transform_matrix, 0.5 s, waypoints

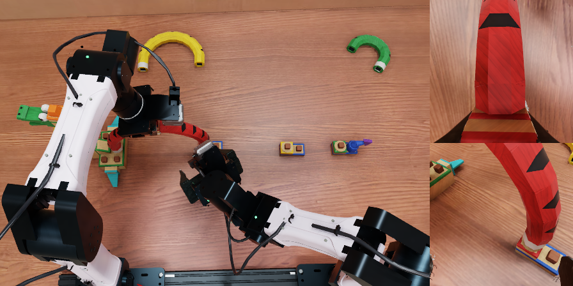R 260 64 106, 70 47 -53, 55 -84 -1, 91. L 326 163 178, 0 -24 -97, -100 -1 0, 31. Camera 19 24 908, 34 1 -94, -2 -100 -1
right matrix: 0.449 0.550 0.705 0.260 0.284 -0.835 0.471 0.064 0.847 -0.011 -0.531 0.106; gripper: 0.091
left matrix: 0.009 -1.000 0.000 0.326 -0.971 -0.009 -0.238 0.163 0.238 0.003 -0.971 0.178; gripper: 0.031

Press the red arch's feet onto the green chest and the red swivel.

right matrix: 0.452 0.547 0.705 0.260 0.282 -0.837 0.468 0.064 0.846 -0.013 -0.532 0.106; gripper: 0.092
left matrix: 0.024 -0.998 -0.053 0.324 -0.979 -0.012 -0.205 0.167 0.204 0.057 -0.977 0.156; gripper: 0.000
